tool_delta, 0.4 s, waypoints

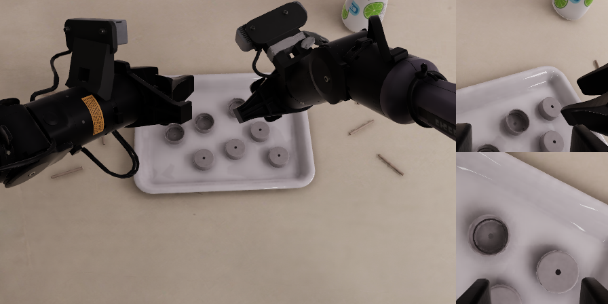R 80 617 377, -23 90 38, 86 0 52, 43. L -60 532 342, 56 53 64, 83 -35 -44, 51. Camera 696, 2 91 42, 100 -3 0

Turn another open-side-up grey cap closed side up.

R512468534501499497501 L531503465488522494501
